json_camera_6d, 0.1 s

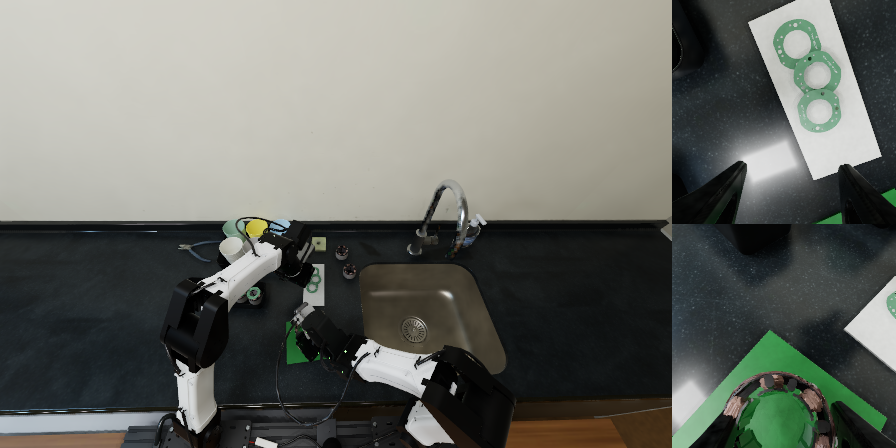R -93 308 765, -54 8 84, 67 -56 49, 46. L -117 173 853, 11 49 87, 90 32 -29, 54. Camera 849, 2 -66 -75
{"right": {"position": [-0.093, 0.308, 0.765], "rotation": [-0.509, -0.824, -0.247, 0.669, -0.560, 0.490], "gripper": 0.046}, "left": {"position": [-0.117, 0.173, 0.853], "rotation": [0.422, -0.813, 0.403, 0.901, 0.323, -0.291], "gripper": 0.054}}

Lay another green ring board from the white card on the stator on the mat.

{"right": {"position": [-0.092, 0.311, 0.766], "rotation": [-0.494, -0.837, -0.236, 0.687, -0.542, 0.484], "gripper": 0.025}, "left": {"position": [-0.088, 0.162, 0.867], "rotation": [0.186, -0.886, 0.426, 0.981, 0.141, -0.135], "gripper": 0.054}}
